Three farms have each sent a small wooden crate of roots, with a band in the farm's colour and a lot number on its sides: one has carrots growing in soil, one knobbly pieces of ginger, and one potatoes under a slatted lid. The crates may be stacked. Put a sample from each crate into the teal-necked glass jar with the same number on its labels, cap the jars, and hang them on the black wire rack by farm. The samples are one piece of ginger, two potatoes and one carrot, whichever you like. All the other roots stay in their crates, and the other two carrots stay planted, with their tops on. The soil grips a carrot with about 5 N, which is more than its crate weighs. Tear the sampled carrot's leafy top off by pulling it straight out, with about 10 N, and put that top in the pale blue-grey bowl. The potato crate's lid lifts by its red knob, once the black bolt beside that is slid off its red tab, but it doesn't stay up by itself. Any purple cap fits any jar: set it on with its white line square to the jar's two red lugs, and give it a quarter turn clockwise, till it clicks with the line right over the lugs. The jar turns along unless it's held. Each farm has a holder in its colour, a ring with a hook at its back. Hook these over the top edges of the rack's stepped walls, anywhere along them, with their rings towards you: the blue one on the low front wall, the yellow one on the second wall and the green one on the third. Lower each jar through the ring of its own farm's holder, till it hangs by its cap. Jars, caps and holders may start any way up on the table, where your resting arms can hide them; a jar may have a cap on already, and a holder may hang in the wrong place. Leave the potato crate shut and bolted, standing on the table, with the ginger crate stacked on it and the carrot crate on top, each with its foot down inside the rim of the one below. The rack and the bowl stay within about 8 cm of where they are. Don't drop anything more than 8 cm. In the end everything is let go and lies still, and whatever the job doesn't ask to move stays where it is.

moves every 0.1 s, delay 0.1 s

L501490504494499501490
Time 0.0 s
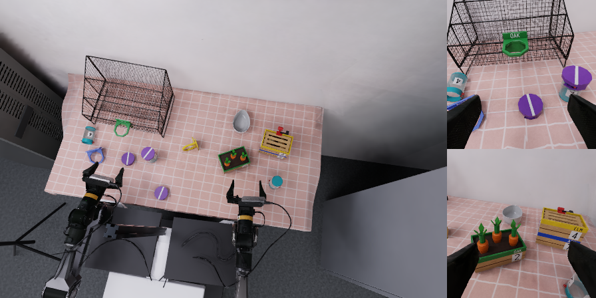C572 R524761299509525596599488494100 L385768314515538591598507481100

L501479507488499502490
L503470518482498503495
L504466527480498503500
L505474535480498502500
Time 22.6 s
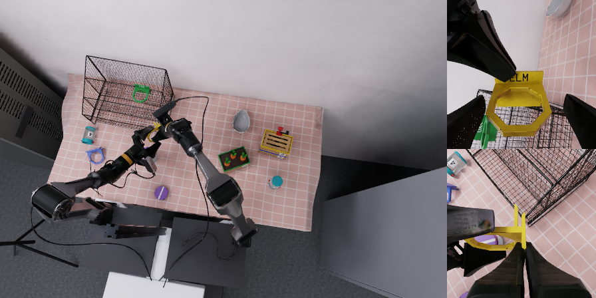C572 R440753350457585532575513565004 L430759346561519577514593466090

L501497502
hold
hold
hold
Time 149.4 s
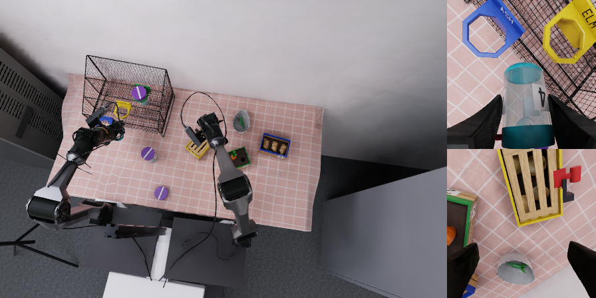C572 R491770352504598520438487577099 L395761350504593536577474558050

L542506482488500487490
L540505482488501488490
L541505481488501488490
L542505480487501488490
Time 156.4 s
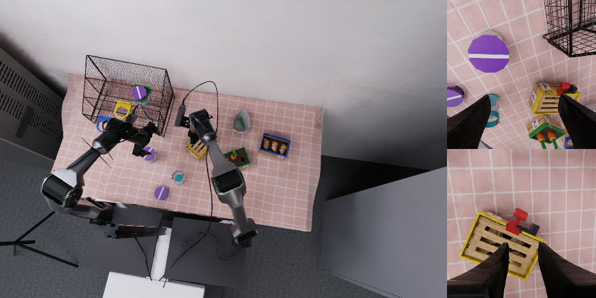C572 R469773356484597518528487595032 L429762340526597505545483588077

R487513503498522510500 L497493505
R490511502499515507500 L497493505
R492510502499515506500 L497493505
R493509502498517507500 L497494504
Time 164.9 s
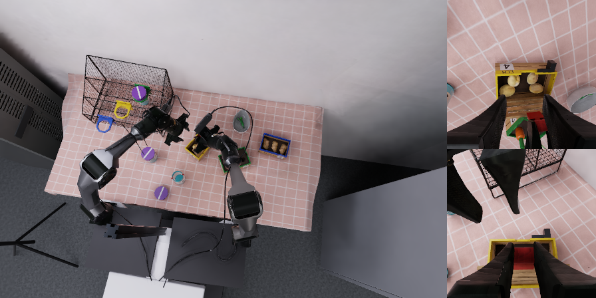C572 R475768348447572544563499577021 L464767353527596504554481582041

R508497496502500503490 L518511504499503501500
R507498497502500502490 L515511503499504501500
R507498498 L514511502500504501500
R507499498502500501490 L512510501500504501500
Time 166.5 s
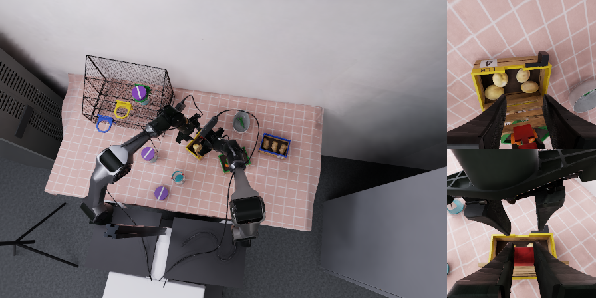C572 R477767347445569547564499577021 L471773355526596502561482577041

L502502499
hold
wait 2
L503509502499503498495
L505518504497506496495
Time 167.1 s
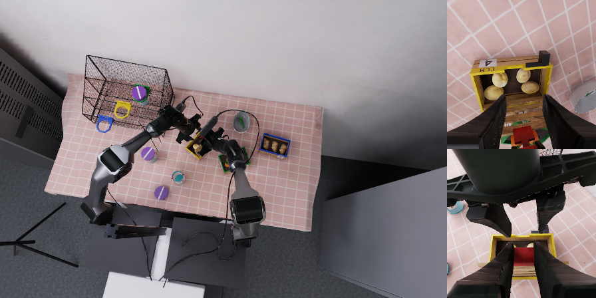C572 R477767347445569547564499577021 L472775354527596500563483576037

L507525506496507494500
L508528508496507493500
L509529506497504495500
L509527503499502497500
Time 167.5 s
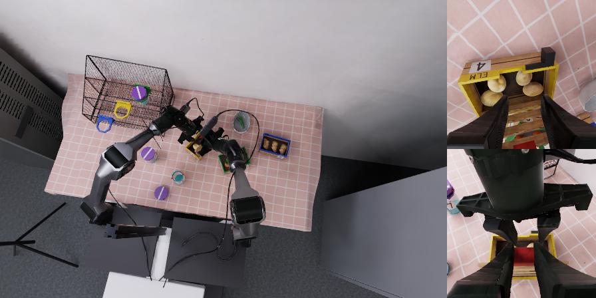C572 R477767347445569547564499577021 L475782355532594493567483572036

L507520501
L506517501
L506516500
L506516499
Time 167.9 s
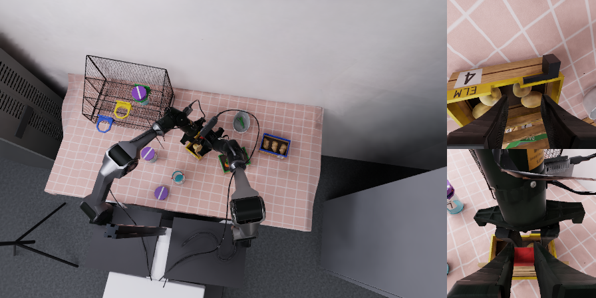C572 R477767347445569547564499577021 L477788355533594493567482572036

L504515499
L503511499
L503510500
L503510500
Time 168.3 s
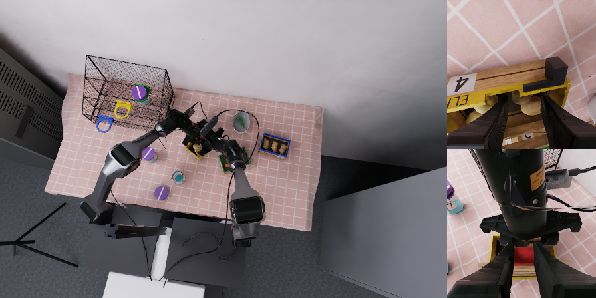C572 R477767347445569547564499577021 L478791355533594493567482572036

L503511500
L504510500
L503507500
L502504500
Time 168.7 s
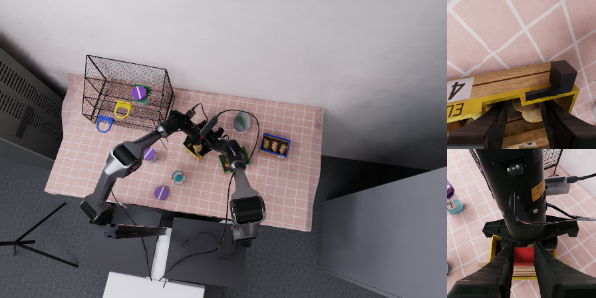C572 R477767347445569547564499577021 L479794355533594492567482572036

L501502501
L500502501
L500502501
L500502501
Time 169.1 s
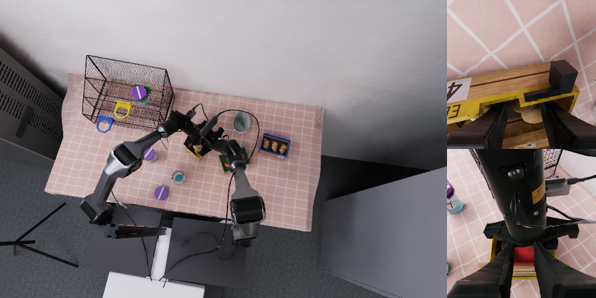C572 R477767347445569547564499577021 L479794355534594493567481572036

L499502500
hold
hold
hold
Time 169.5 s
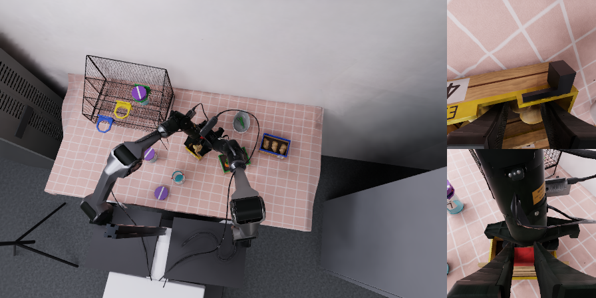C572 R477767347445569547564499577021 L479794355534594493567481572035

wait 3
L499501499500500501495
L499501499500500501495
L500501500500500501491
L500500500500500500491
L500500500500500500491
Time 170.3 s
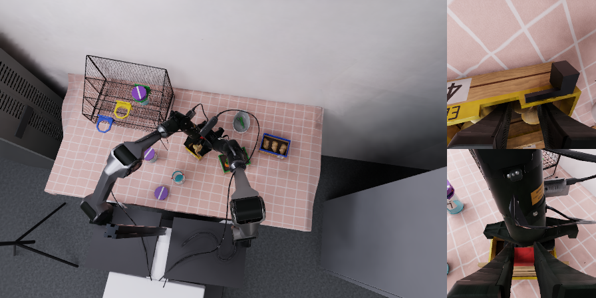C572 R477767347445569547564499577021 L479794355534594493567482572025

L500500501500500500491
L500500501500500500495
L500500501500500500495
L500500501500500500495
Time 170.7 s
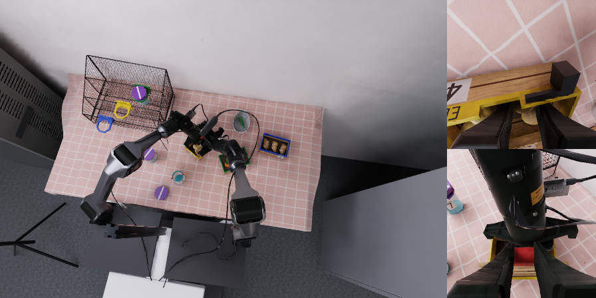C572 R477767347445569547564499577021 L479794355534594493567482572024

L500500501500500500505
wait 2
L493482502
L485465504
L478446503501498500500
L474431503501495500500
L471433488501492500500
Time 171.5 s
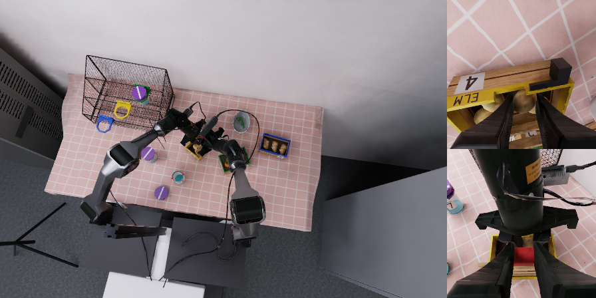C572 R477767347445569547563498577021 L474784355532594492567483573024

L468442471499489501500
L471460461497491502500
L476474458496493503500
L479482458495495504500
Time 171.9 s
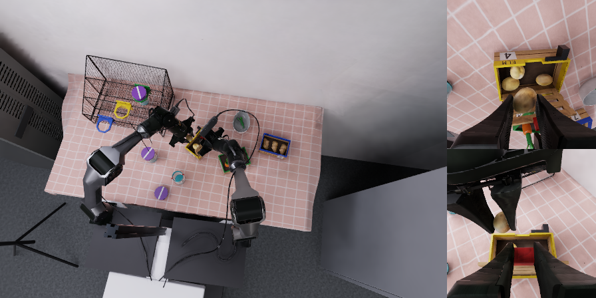C572 R477767347445569547563498577021 L464770346530595493560487579024

L486487470497497502500
L486489470497497502500
L485490466496497503500
L483491460495497504500
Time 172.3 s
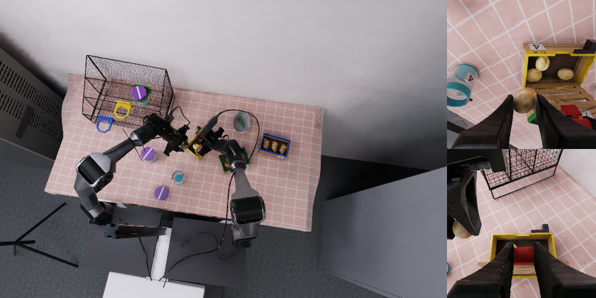C572 R477767347445569547563498577021 L459768334526596489557494582024

L483492457495497503500
L484493459496498503500
L486494465497498503500
L489494471498498502500
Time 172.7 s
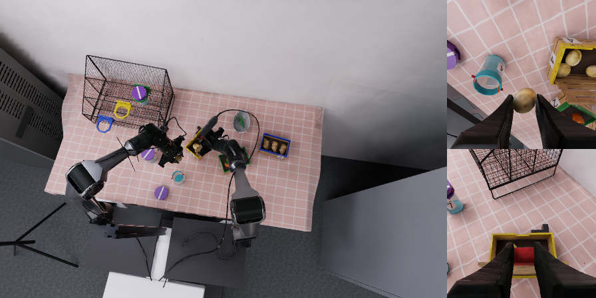C572 R477767347445569547564498577022 L455767323522596485556500583024

L490495477
L491495480
L493495484500498499500
L496495488
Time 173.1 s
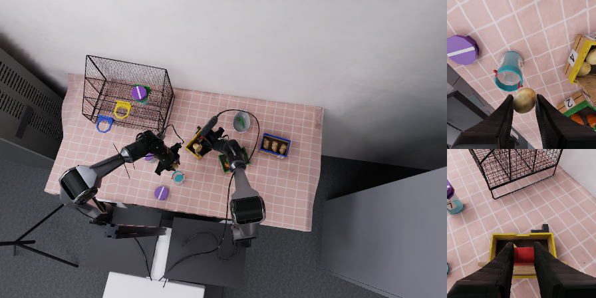C572 R477767347445569547564498577022 L452768315519597483555504583024

L497495491
L498495491500498499500
L498495491
L498495490
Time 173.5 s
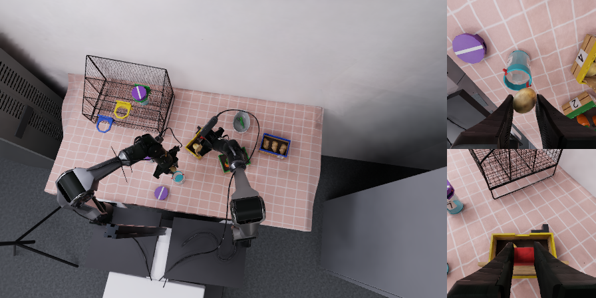C572 R477767347445569547564498577022 L451768313519597482554505584024

L498495491
L499495494
L500495497
L500495499
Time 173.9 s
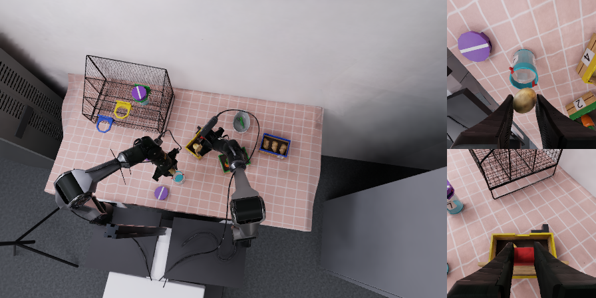C572 R477767347445569547564498577022 L450768311519597482554505584024

L501495499
L501496499
L501497499
hold
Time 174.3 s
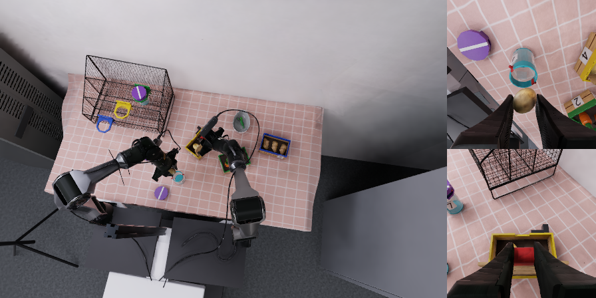C572 R477767347445569547564498577022 L451766311520596483553504584024

hold
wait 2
L505511498
L509519497
L509519497
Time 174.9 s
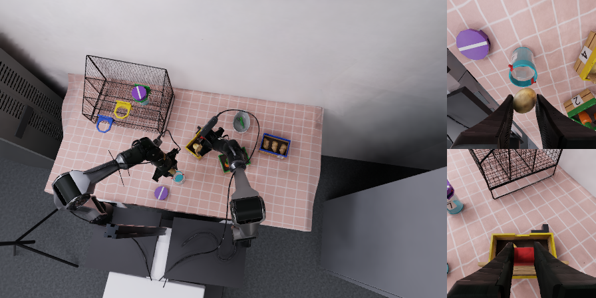C572 R477767347445569547564498577022 L452768311521596484554502584024

L507521498
L505521498
L504521498
L504519499
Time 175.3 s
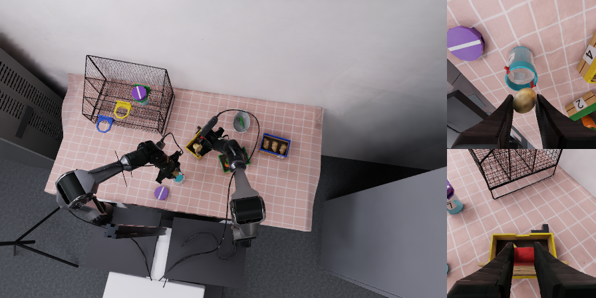C572 R477767347445569547564498577022 L453773310521596484553502585024

L503515499
L502514499
L501513499
L501514499
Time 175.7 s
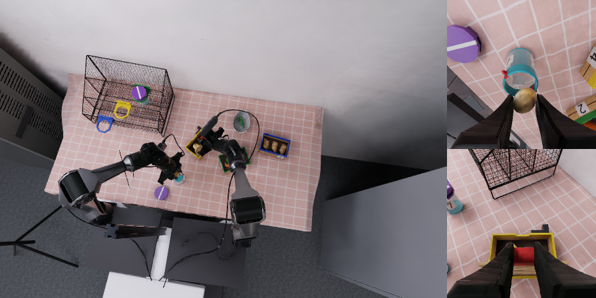C572 R477767347445569547564498577022 L454776310521596485552502585024

L500514499
L500512499
L500509499
L500507499
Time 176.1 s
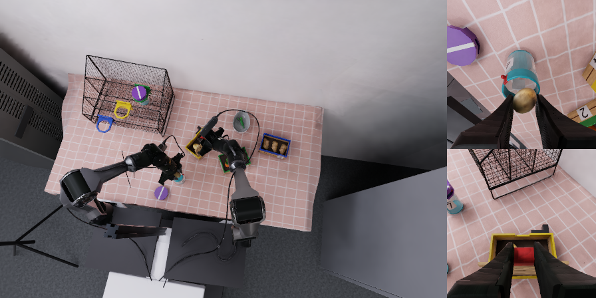C572 R477767347445569547564498577022 L454778310522596485552502585024

L500506499
L500506499
L500504499
L500502500
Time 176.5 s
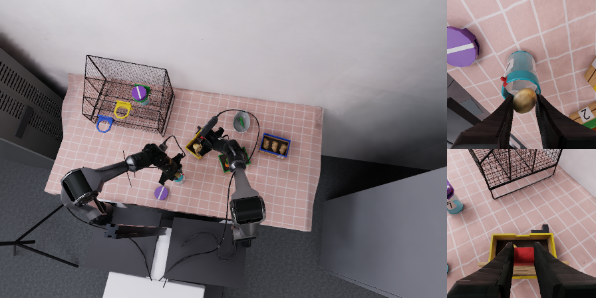C572 R477767347445569547564498577022 L454780310521596484553503585024

hold
hold
hold
L500500500500500500526
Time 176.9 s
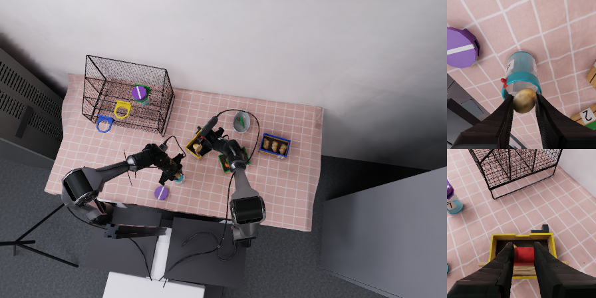C572 R477767347445569547564498577022 L454780310520596483553503585029

L500500500500500500526
L500500500500500500515
hold
hold
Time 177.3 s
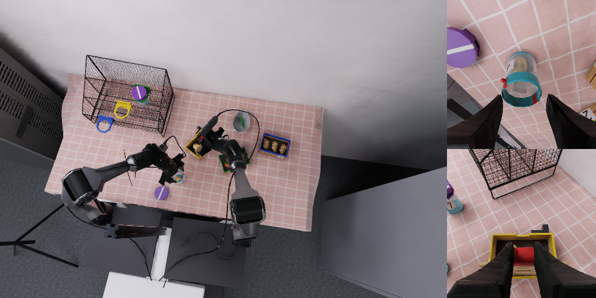C572 R477767347445569547564498577022 L454780310520596483553503585049

hold
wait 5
L498482502
L495465504
L499452518503501499500
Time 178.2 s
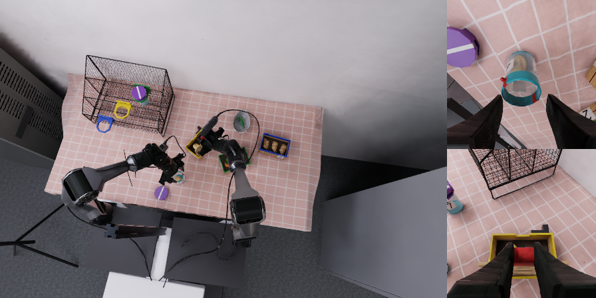C572 R477767347445569547564498577022 L454777309520596482554504584049

L503445530507502498500
L507456539510502496500
L509467541510501496500
L510478542510501496500
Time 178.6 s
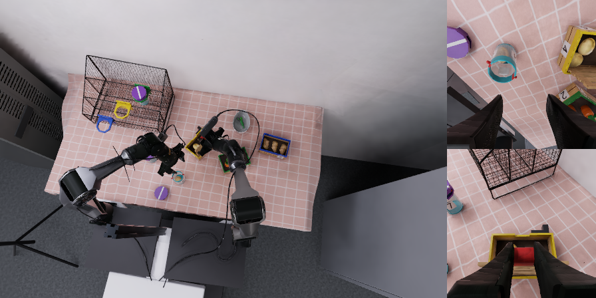C572 R477767347445569547564498577022 L457762320525596490555494583049

L512485542509501496500
L513489544509501496500
L513491544509501496500
L514497544509501497500
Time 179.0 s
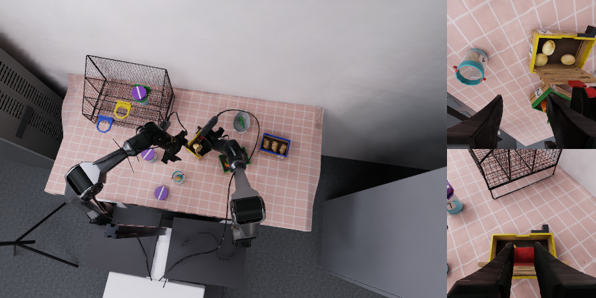C572 R477767347445569547564498577022 L462759332529596497556485582049

L515502544508502498500
L515505543508501498500
L513510538506502499500
L511513533505502500500
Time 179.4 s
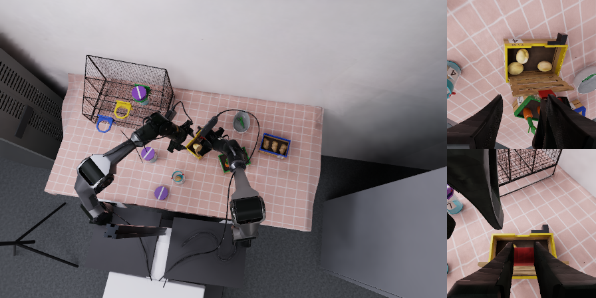C572 R477767347445569547564498577022 L467762344531595502557480580049

L509513527504502501500
L506508520503501501500
L504506516
L503505514502501501500
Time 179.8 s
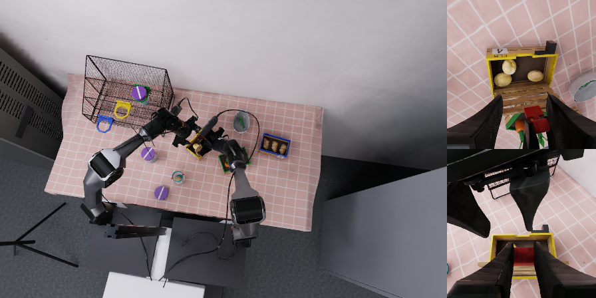C572 R477767347445569547564498577022 L470768350529596502559480578049

L503506512
L502505511501501502500
L500503509
L500503507501501502500
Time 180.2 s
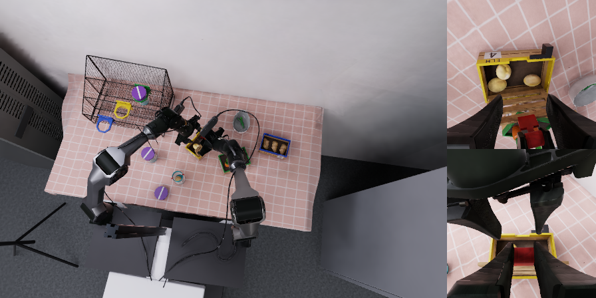C572 R477767347445569547564498577022 L472771353529596502560481578049

L499503506
L499504505501501502500
L500502505
L499499504
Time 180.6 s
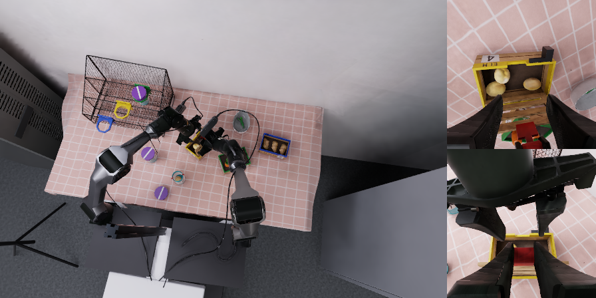C572 R477767347445569547564498577022 L472774353527596501560482578049

L498497504
L498496503
L498495503
L498495503
L498496503
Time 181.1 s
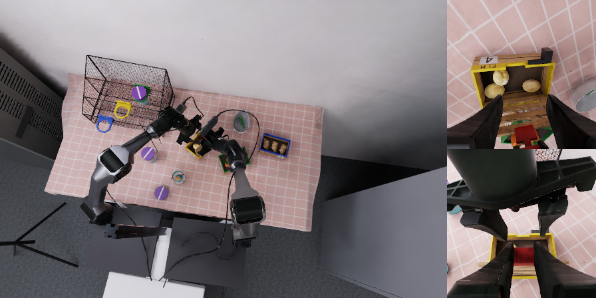C572 R477767347445569547564498577022 L472774354527596502561482577049

L499497502
L499498501
hold
hold
L496507495496501500488
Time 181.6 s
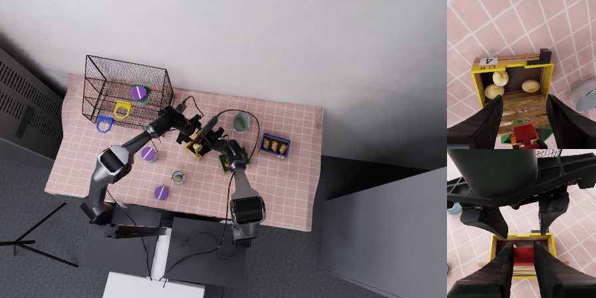C572 R477767347445569547564498577022 L472773354526596502561482577049

L493516489492502500488
L490524484488502500494
L489529479485502500500
L496531482488502500500
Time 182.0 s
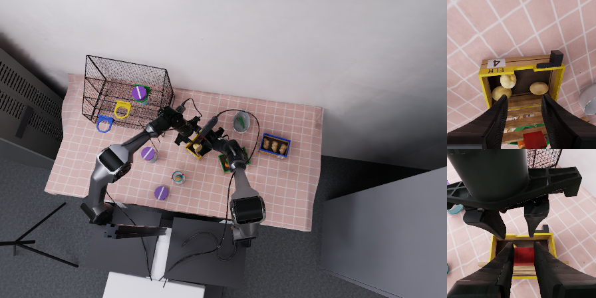C572 R477767347445569547564498577022 L469779350527596492563489577038

L503532486492501501500
L504526490495500501500
L505523493
L507521494
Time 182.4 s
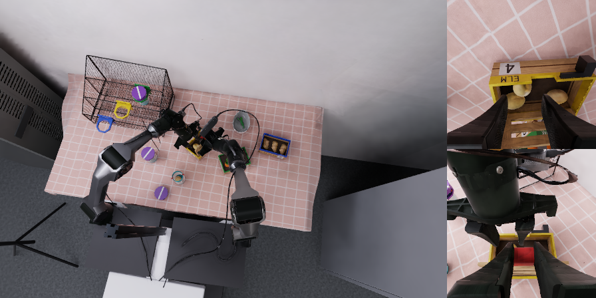C572 R477767347445569547564498577021 L469785348525596487564494577038

L508521494
L507520494
L506516494
L505514495
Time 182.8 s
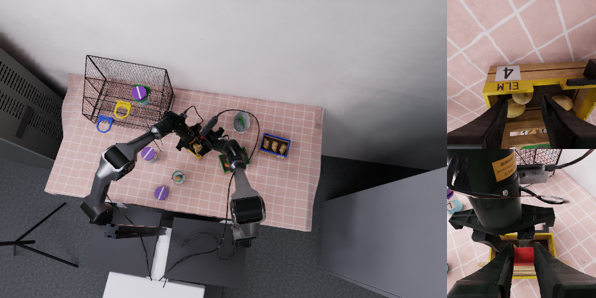C572 R477767347445569547564498577021 L470790348525596487564494577038

L505513495
L505514494
L504515494
L504514494
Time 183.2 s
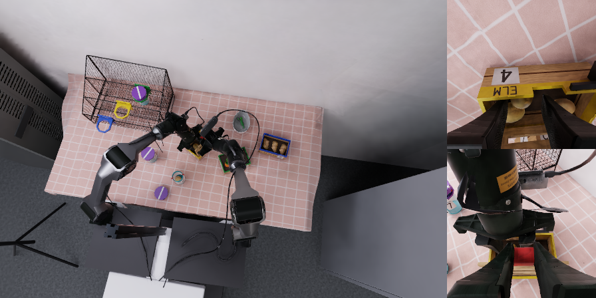C572 R477767347445569547564498577021 L471792348525596487564494577038

L503511495
L503509495
L502507495
L502507495
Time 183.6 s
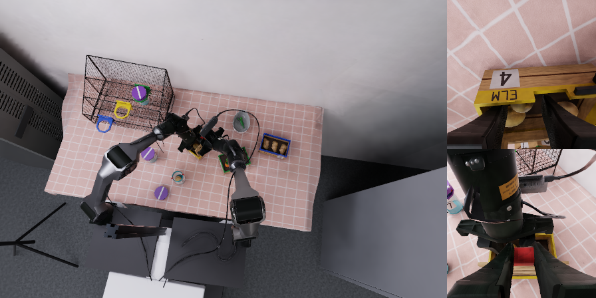C572 R477767347445569547564498577021 L471793348525596487564494577038

L502507495
L502507495
L502506496
L501503498
hold
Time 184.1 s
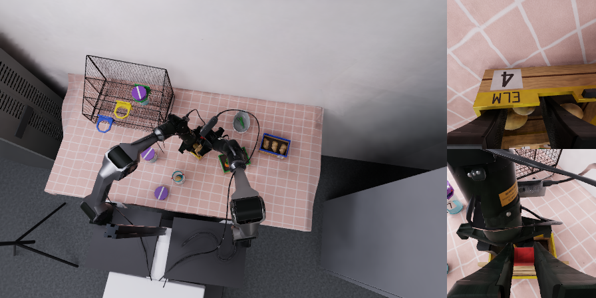C572 R477767347445569547564498577021 L472795347525596486563495577038

hold
hold
L500500500500500500495
L500500500500500500495
L500500500500500500491
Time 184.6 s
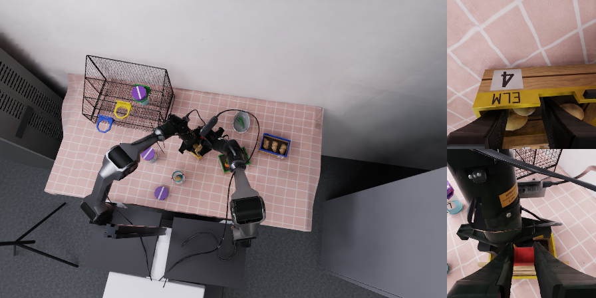C572 R477767347445569547564498577022 L472795346525596486563495577031

L500500500500500500491
L500500500500500500491
L500500500500500500491
L500500500500500500495
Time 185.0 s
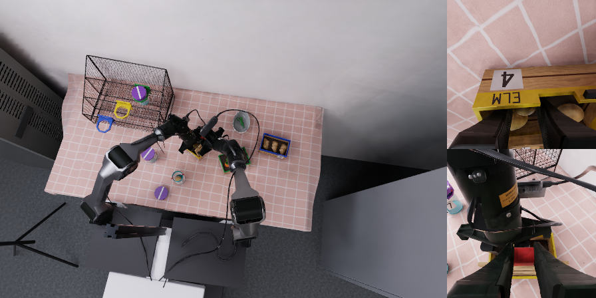C572 R477767347445569547564498577022 L472795346525596486563495577026

L500500500500500500495
L500500500500500500495
L500500500500500500505
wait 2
L494483503
L488465506501499500500
L482448505502499499500
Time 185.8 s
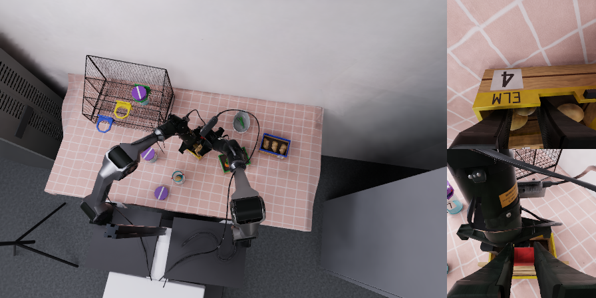C572 R477767347445569547564498577022 L471793346525596485564496577026

L478434504504498497500
L477443491503498498500
L477460476
L476475466499500502500
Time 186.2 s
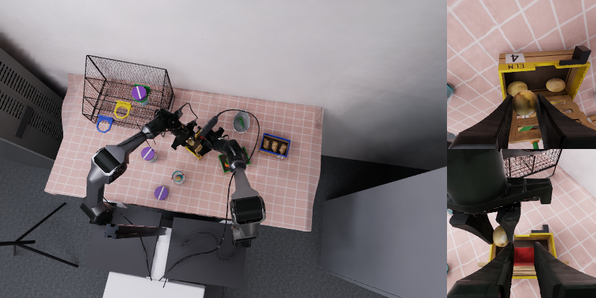C572 R477767347445569547564498577022 L465776344529595488562491578026

L484486475
L486487474
L485486470
L482485464500499501500
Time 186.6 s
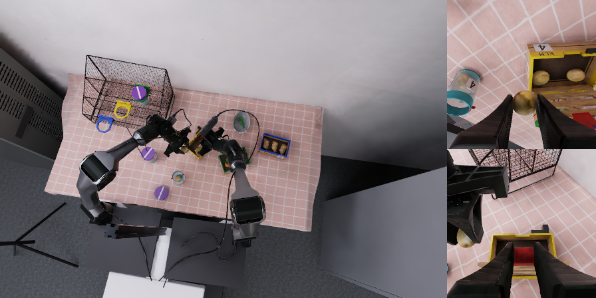C572 R477767347445569547564498577022 L460773334526595485564495577026

L482485463
L483487466
L485489470
L491491483
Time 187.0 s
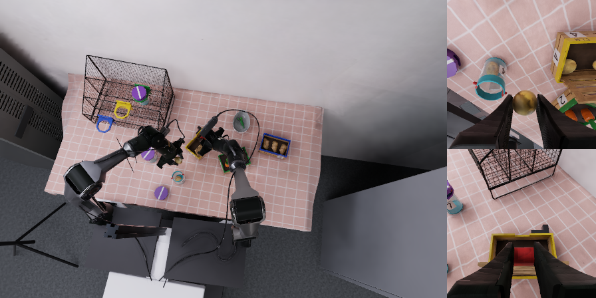C572 R477767347445569547564498577022 L454769321525595484564496577026

L493492487
L493493488
L492493487
L493493488
